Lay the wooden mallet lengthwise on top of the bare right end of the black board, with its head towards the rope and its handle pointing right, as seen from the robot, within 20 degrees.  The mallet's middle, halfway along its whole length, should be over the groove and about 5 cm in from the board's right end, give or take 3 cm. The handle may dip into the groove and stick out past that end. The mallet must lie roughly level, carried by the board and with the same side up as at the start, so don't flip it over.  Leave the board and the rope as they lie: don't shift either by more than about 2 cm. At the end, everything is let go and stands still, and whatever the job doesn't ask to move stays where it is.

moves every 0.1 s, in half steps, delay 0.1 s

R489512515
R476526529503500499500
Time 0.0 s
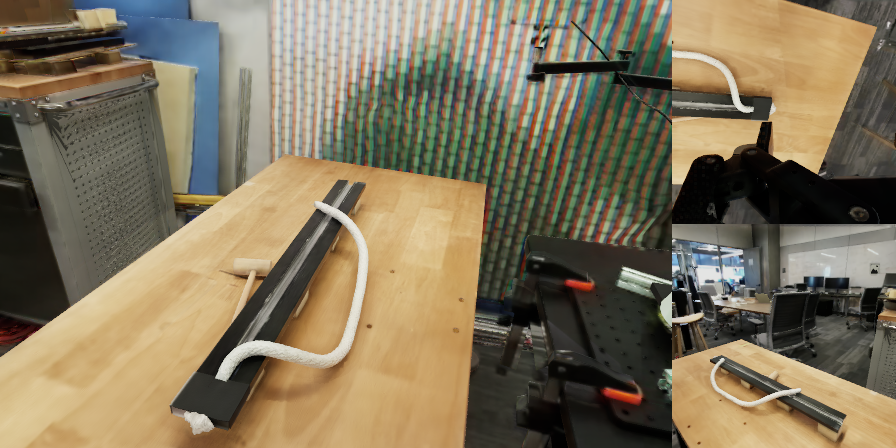C528 R521497333485596478497477403083e649430358

R455548557503500497500
R437568584506498496500
R418588608509498495500
R405602622511498496500
R396610627511496494500
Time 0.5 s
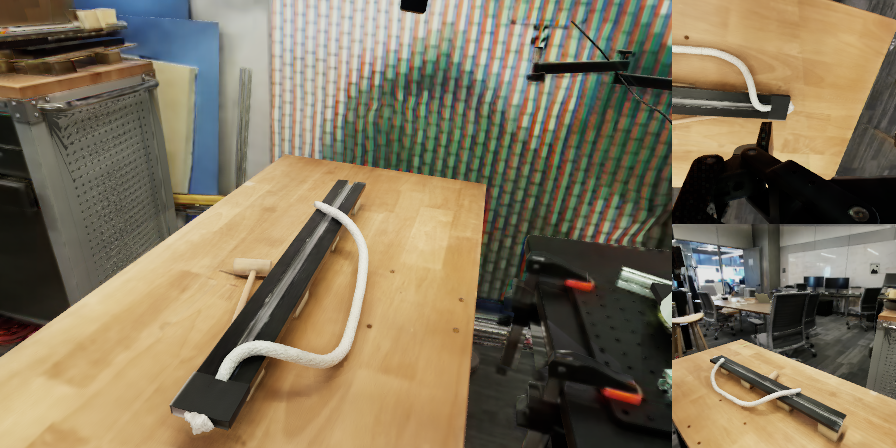C528 R512508346487597481495480402083e640429360

R392610627511496494500
R388610626511496494494
R386610625510496493494
R387614623510496493488
R387616623510494493494
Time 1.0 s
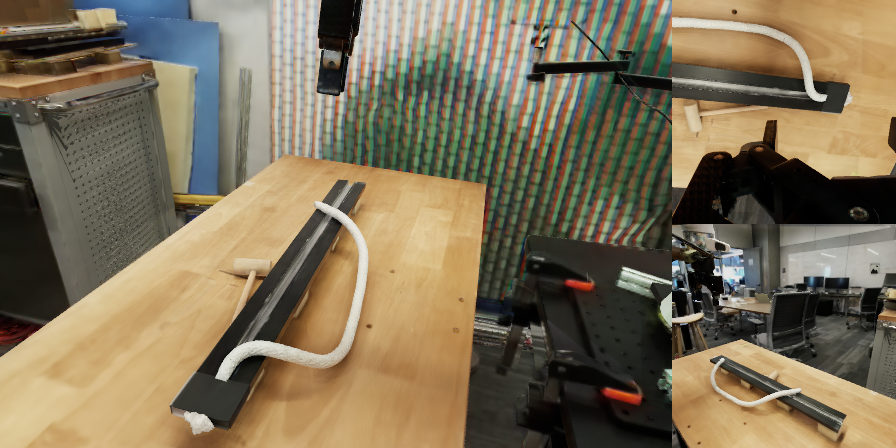C528 R496530368491599487494486401076e616430364

R388620621511494494489
R389624619511494494494
R391628618511496494488
R392632617511496494492
R396638614511496494488
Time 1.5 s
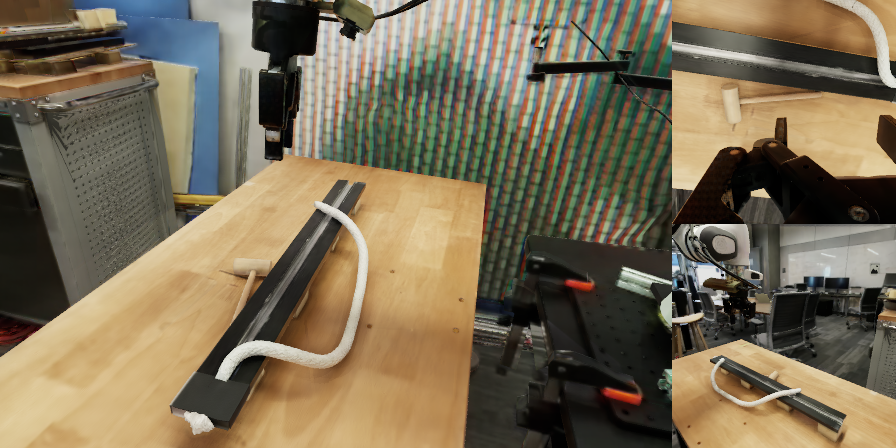C528 R480553389496600493494492400058e590439371

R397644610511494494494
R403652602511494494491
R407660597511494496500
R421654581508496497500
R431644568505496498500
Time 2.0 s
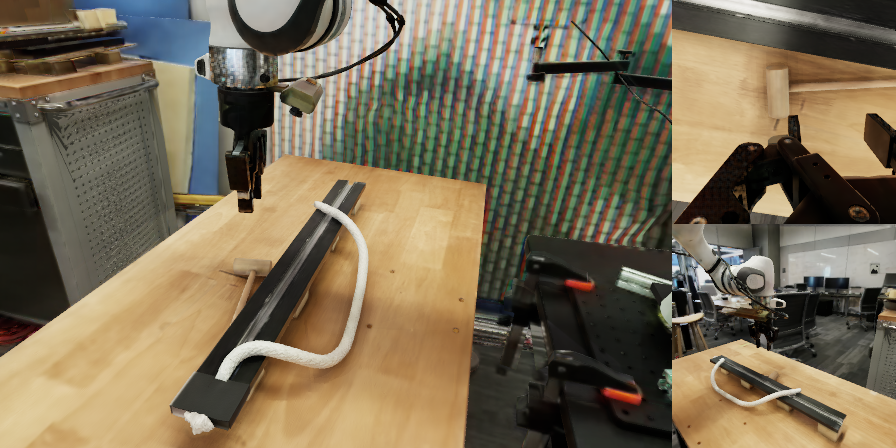C528 R468580405500600498495498400048e570456378

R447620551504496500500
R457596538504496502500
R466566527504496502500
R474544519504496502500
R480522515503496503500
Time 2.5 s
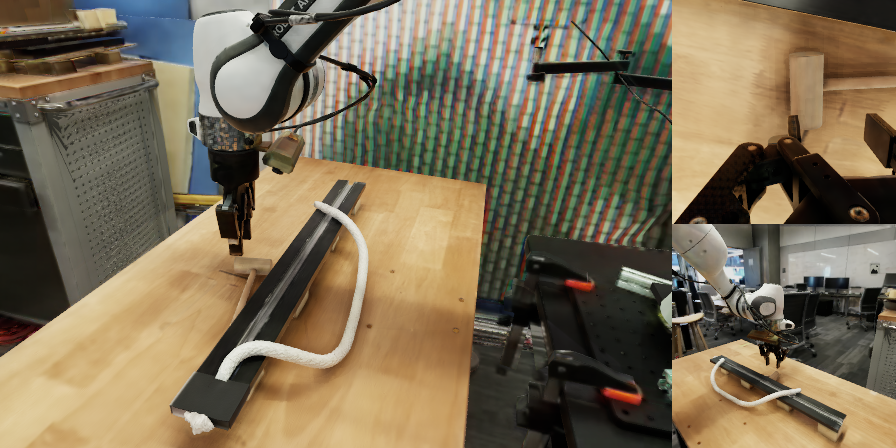C528 R463599410501600498495499400048e560471381

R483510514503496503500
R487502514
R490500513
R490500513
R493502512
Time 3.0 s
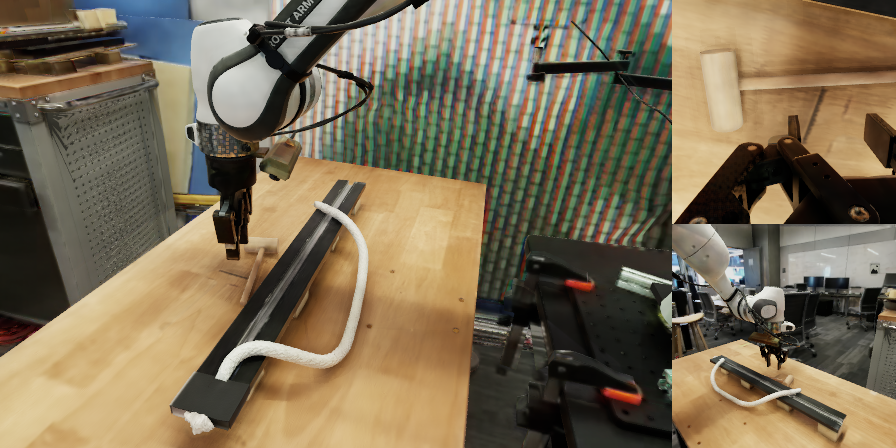C528 R461600410501600499495499400048e559473382

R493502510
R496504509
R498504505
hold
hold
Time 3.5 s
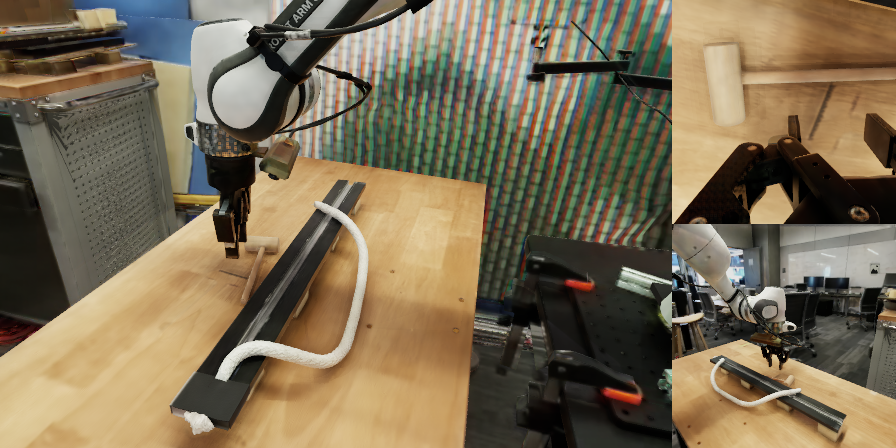C528 R461600412500600500496500400048e559474382

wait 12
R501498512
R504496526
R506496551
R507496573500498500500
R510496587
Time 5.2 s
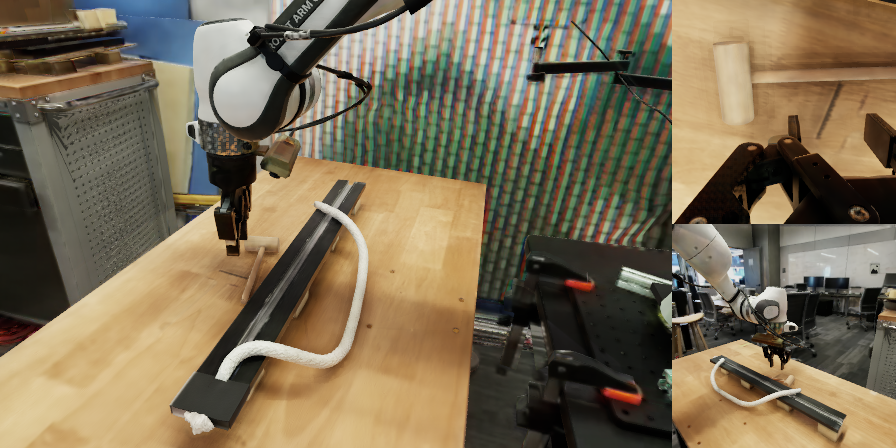C528 R461599416499600500496500400048e559474384

R509500589
R508502576
R507504560498496495500
R504506541498496495500
R501504527
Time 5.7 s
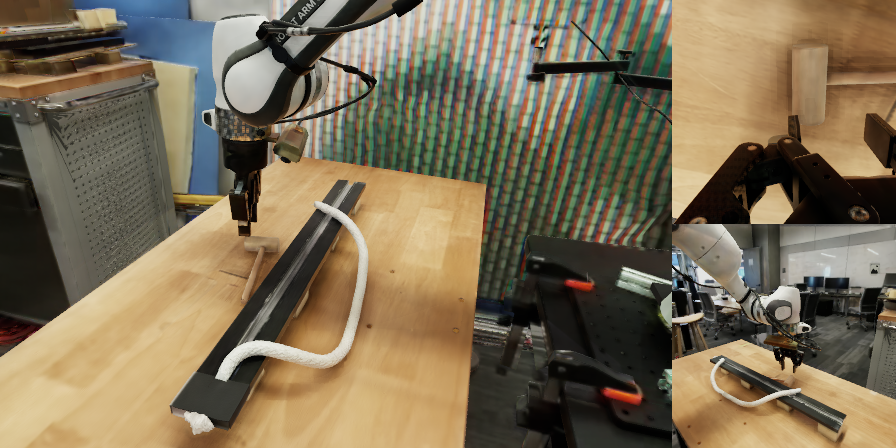C528 R463599431498600500497500400048e560476390

R501504513
R501504507
R501502503
R504502502
R504502502
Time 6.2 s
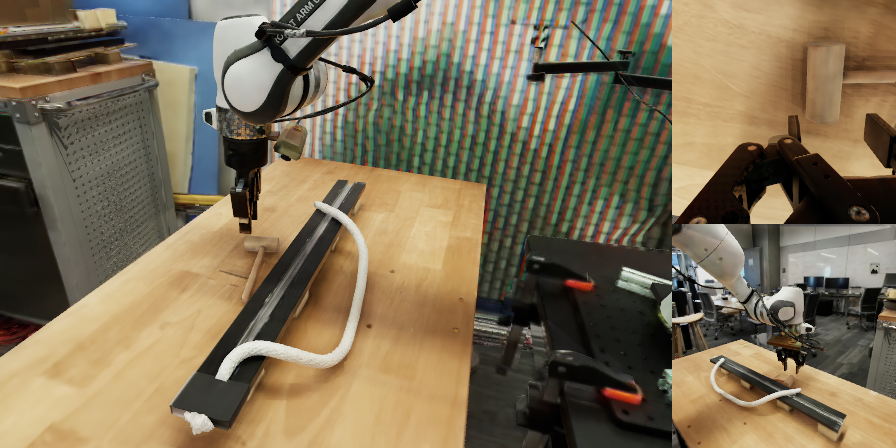C528 R462599432498600500498500400048e560477391

R504502502
R503502503
hold
hold
hold
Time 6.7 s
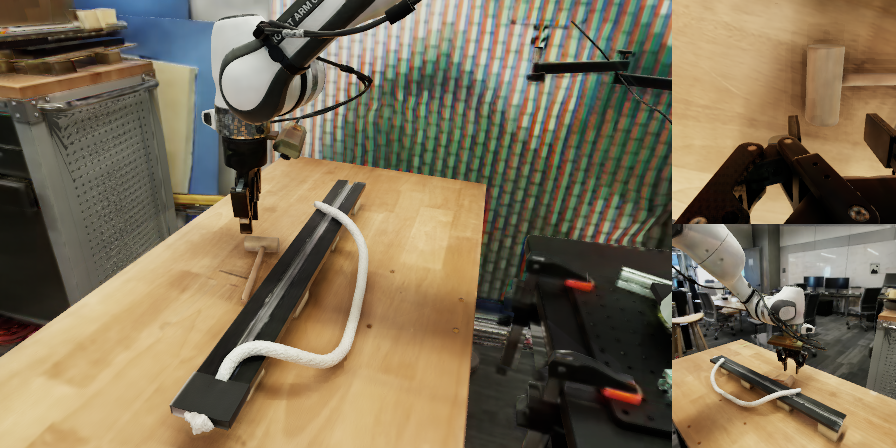C528 R463599432500600500498500400048e560478391

hold
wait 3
R499516497
R497532497
R496550498
R494564499
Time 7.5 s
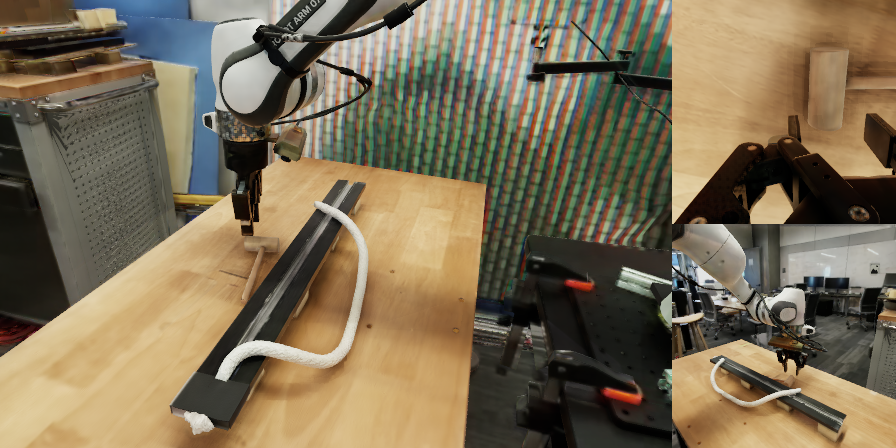C528 R463602432502600499498499400048e559480391

R491560500
R487552501
R484534502502502505500
R484520502502502505500
R484508502501502507500
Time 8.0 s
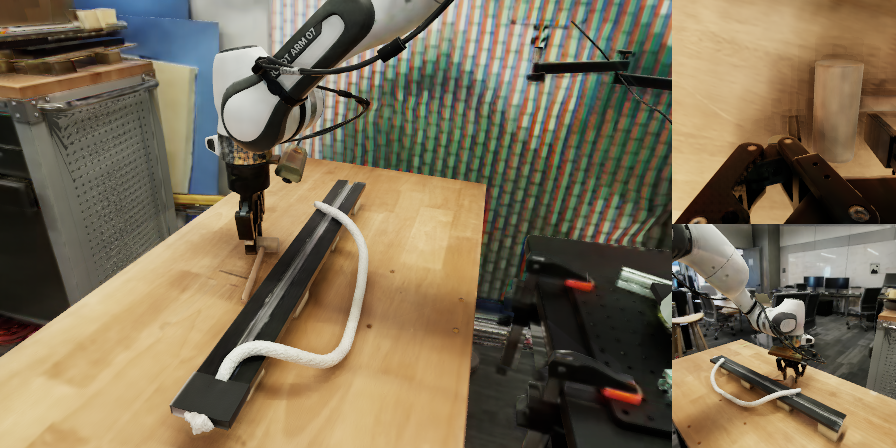C528 R464611432503600499499499400048e557485392

R484504502501502507500
R487502501501502507500
R487504501502502505500
R489504500502502505460
R489504500502502505460
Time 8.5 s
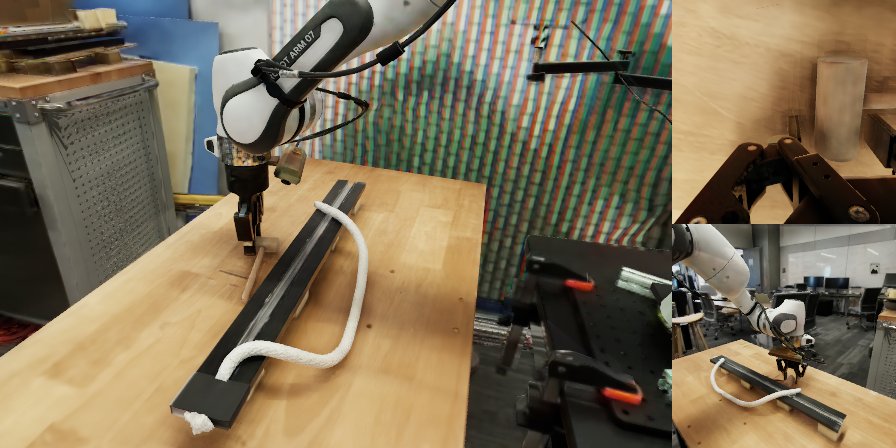C528 R463611432502600499499499400046e557486392

R492504499500502504460
R495504498501502503463
R497502497499502502471
R499502497499502502472
R499502497500500500472
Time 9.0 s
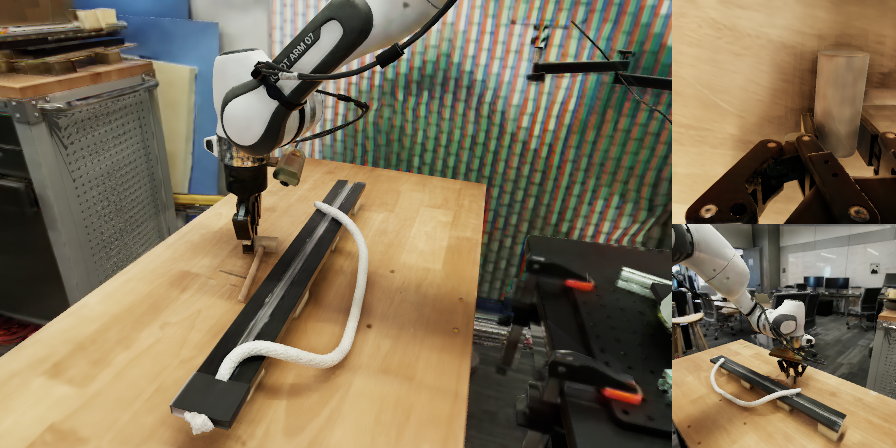C528 R462611433500600500498500400029e557486392

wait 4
R502484496
R503468497
R506434501500506500490
R513400506500510500490
R522386510501540498490
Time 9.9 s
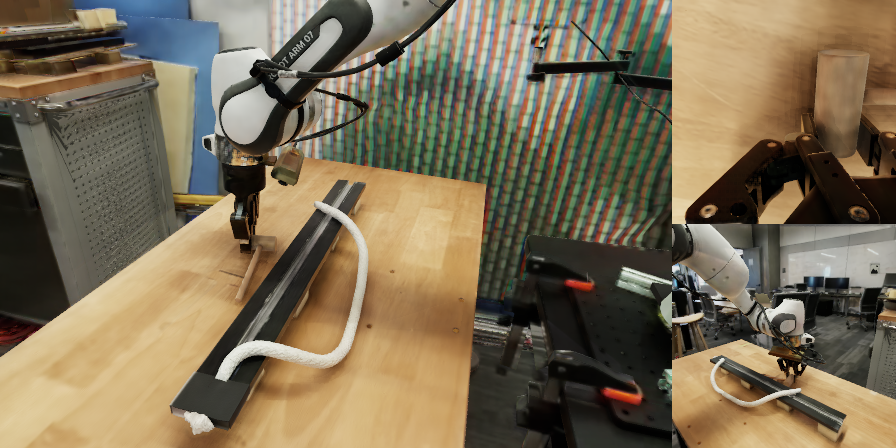C528 R460608433499600500497500400029e557484391

R537384510499566497490
R551398507496584494490
R559412504496592494490
R566424505497596492490
R569430506497598492490
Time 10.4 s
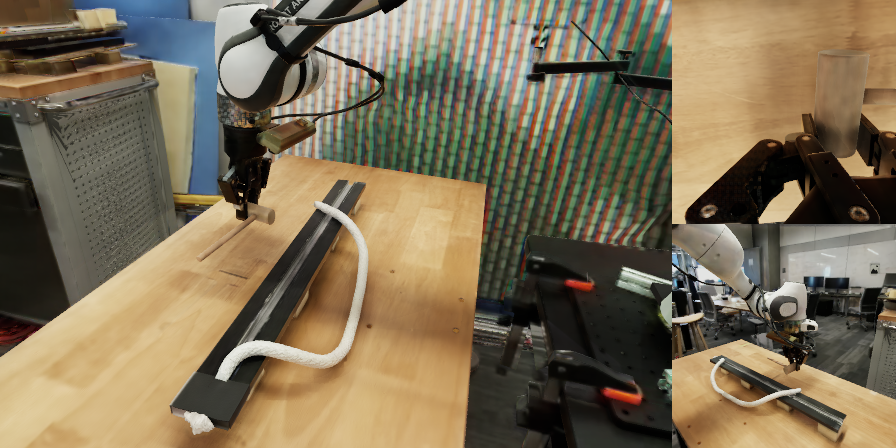C528 R462593436497600501451500413029e560475388

R573434508494598493490
R573436508493598495490
R577438510493598495490
R578442510493598495490
R581446509493600495490
